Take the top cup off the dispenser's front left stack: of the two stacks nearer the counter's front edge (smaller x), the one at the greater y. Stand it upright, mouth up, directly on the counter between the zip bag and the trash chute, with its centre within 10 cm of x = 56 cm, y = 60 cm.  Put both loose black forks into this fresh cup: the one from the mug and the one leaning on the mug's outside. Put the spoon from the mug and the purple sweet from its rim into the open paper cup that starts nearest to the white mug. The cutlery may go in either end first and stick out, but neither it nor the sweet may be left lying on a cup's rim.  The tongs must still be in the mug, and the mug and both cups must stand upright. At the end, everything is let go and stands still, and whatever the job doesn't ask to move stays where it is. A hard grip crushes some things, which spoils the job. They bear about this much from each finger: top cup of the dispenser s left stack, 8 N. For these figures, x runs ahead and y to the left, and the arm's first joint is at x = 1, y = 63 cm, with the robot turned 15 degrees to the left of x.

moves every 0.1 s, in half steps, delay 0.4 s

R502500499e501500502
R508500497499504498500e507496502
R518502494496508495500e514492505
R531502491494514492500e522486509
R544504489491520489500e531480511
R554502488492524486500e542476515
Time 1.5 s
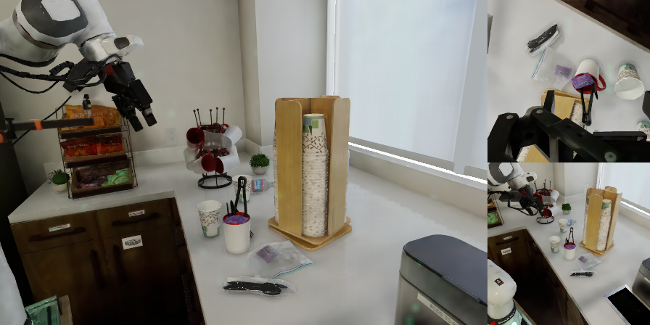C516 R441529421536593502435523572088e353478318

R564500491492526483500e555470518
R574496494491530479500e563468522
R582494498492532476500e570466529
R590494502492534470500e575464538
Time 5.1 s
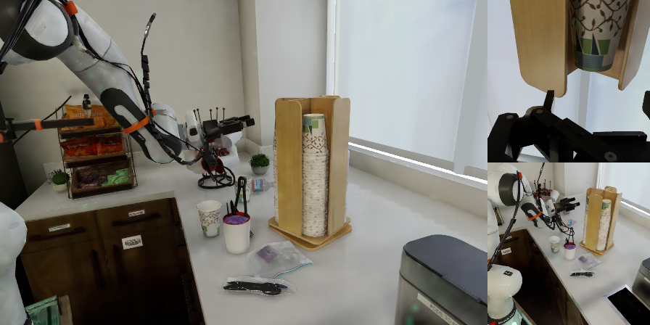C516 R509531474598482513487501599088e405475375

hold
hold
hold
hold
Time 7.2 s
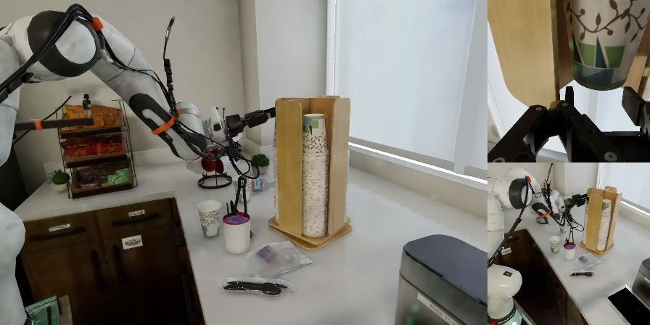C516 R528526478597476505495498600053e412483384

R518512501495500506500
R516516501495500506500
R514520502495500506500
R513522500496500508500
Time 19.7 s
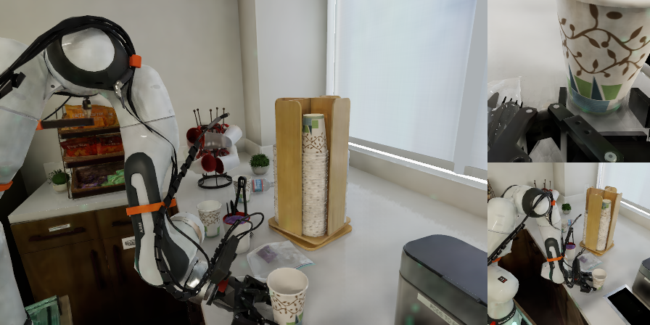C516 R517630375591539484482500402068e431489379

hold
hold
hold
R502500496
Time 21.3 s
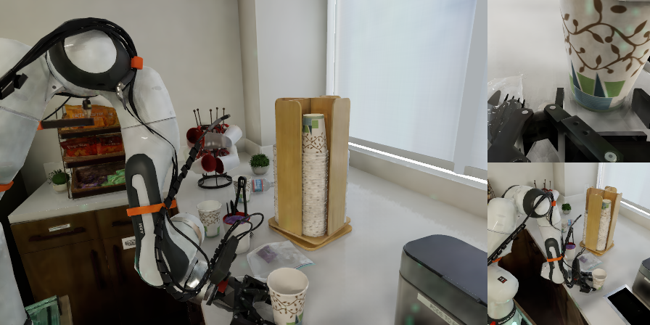C516 R516631376591539484482500402071e431489379

R444400528523530517500
R458396535535542526500
R467394538542546531500
R473396544547548532500
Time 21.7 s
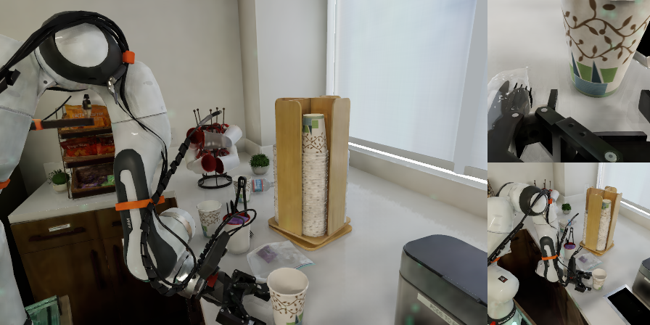C516 R510629377590540482480501402082e428487378

R479402544548548533500
R481412547548548533500
R482420555550548532500
R481432567549548531500
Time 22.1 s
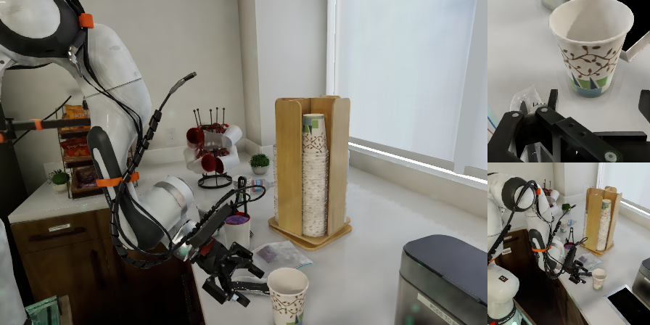C516 R504615382579553468455513412082e417475366

R481440577549548531500
R481452590548548529500
R480460601548548529500
R478470613546548527500
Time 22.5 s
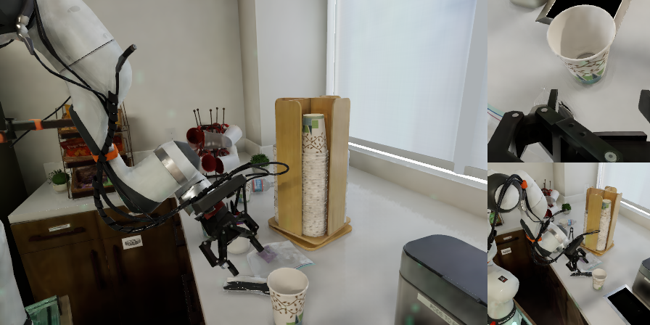C516 R501603388557572462428523434082e409470356

R478476618544550527500
R479482620539550528500
R481488623538552529500
R483492622536548528500
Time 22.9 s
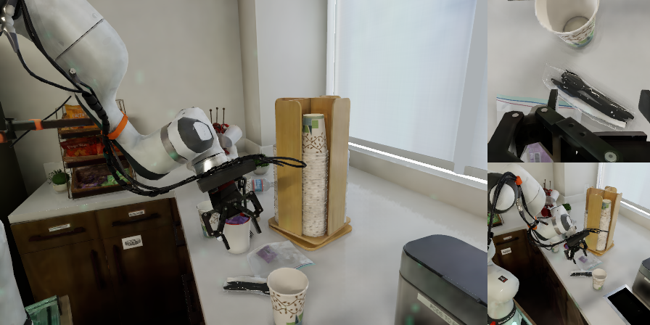C516 R498597399537587468411523461082e406469353

R486494619534546527500
R490504601526534520500
R493514586517524515500
R495524572506514508500
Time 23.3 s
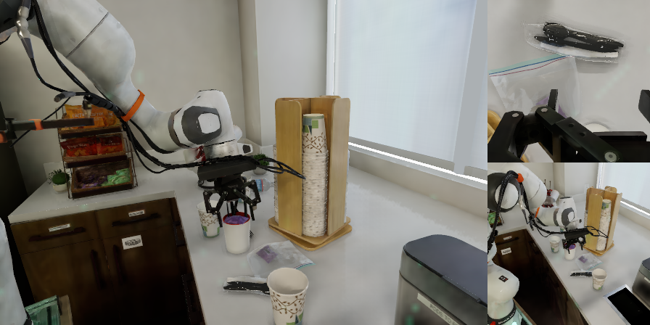C516 R492594418513598487401513498082e408470357

R496530564502508503500
R501522547
R506510531
R512500519
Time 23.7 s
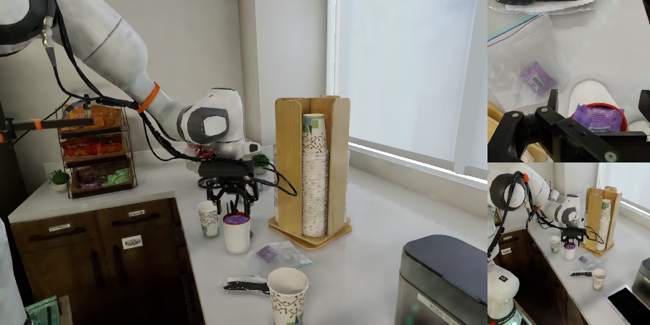C516 R489595432501600500401501516082e411472362

R513494513
R511492511
R511492511
R509494508
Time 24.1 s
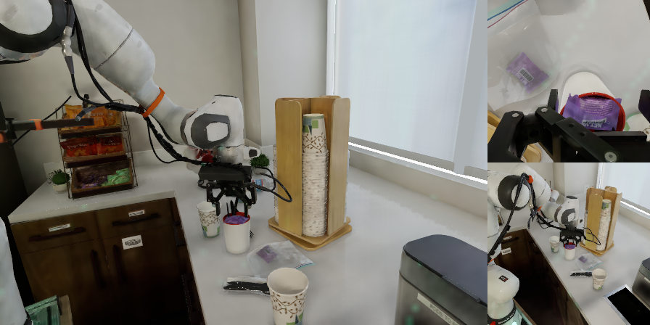C516 R488599438498600500402498518082e414474366

R506498505
R505502504
R504502502
hold
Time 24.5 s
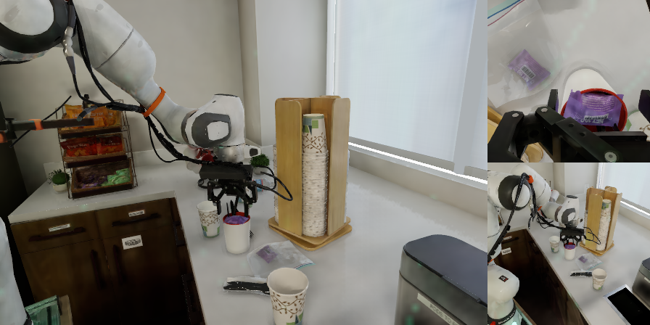C516 R488599439499600500402499518082e414474367

hold
hold
hold
hold
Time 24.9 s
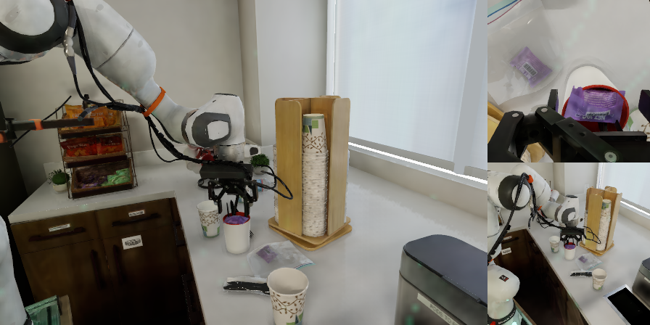C516 R489598439500600500402500519082e414474367

R493516500499510498500
R485532504499520498500
R485544504499518498500
R487552500498512501500
R491550495
R494544492
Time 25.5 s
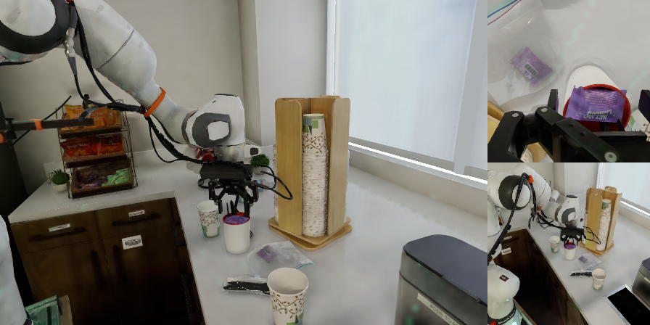C516 R489599440500600501402500521082e414475368

R494532492
R492522493
R492512493
R492506493
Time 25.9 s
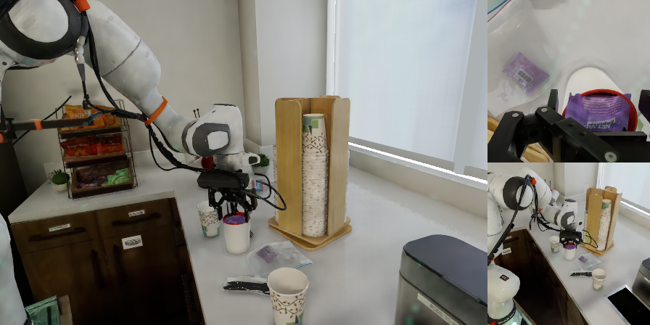C516 R488606441500600500404500527082e416477371

R492502493
R491500495
R492500493
R494498495
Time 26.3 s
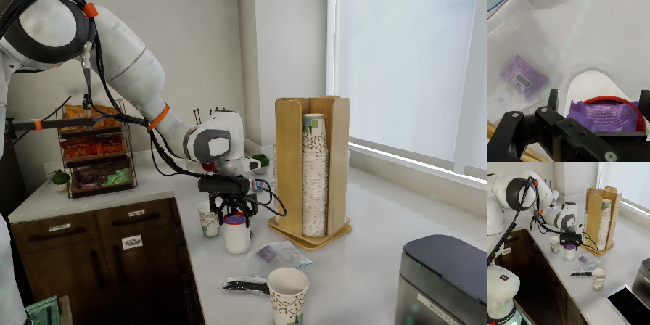C516 R488609441500600499404500527082e417478373

R495496496
R496494498
R496494498
R496494498
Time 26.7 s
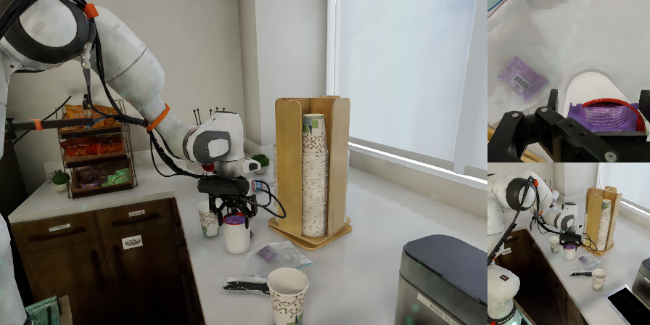C516 R488610441500600499404500528082e417478373

R497496500
hold
hold
hold
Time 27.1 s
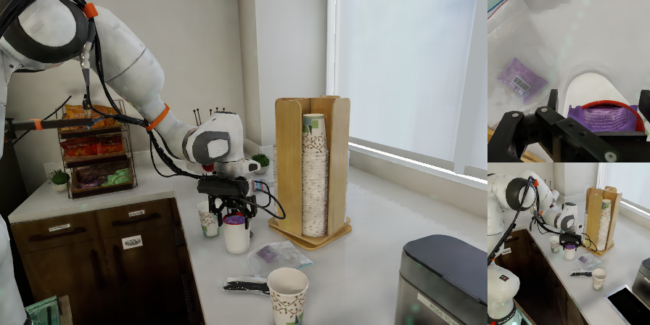C516 R488610440500600500404500528082e417478372

hold
R502502499500498500476
R502500499500498500476
R502500499500498500479
R500500500500498500489
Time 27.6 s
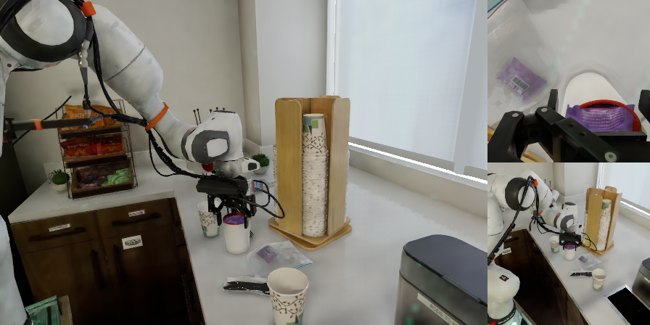C516 R487609440500600500404500528082e417477372

R500502500500500500493
R500500500500500500493
R500500500500500500493
hold
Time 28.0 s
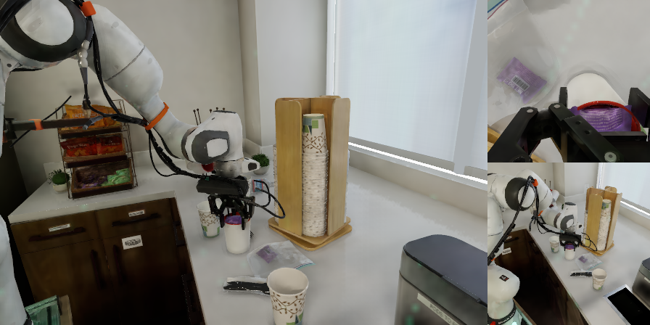C516 R487609440500600500404500528065e417477372

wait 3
R500490500
R500478500
R500456500
R500436500
R467408487483488498490
R436388476465476494490
R412376472453468491490
R402372472446466489490
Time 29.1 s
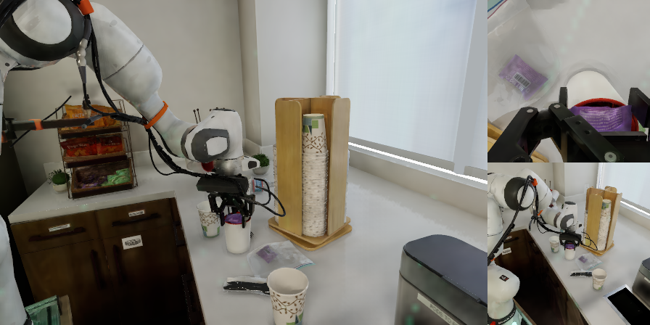C516 R488607441500600501404500527065e416477370

R418390485443466486490
R439410499439464484490
R471442525437462480490
R492468549434460480490
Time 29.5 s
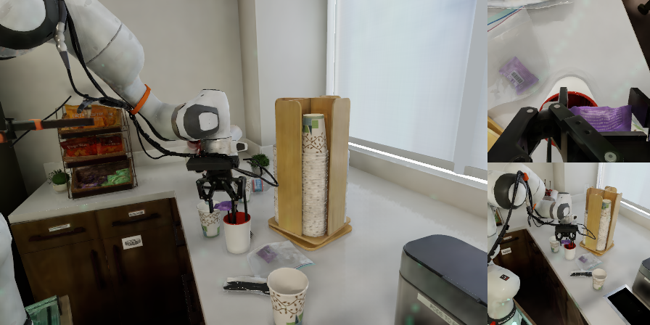C516 R478593438502599487401504513065e410473365

R508486569431458480490
R516498583429458479490
R522504594429456479490
R523506599430456481490
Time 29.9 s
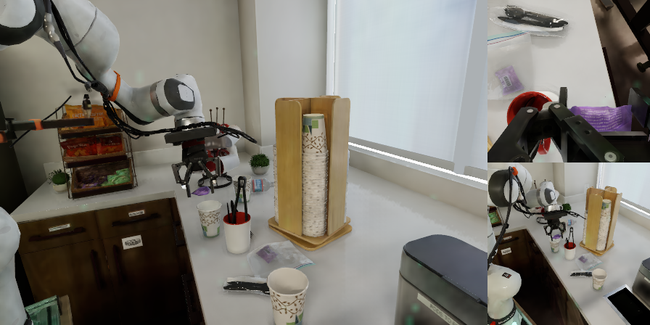C516 R466580438514592463401510488065e404472366

R528522612435460482490
R531536625440464481490
R533550618451472482490
R531558605459480483490
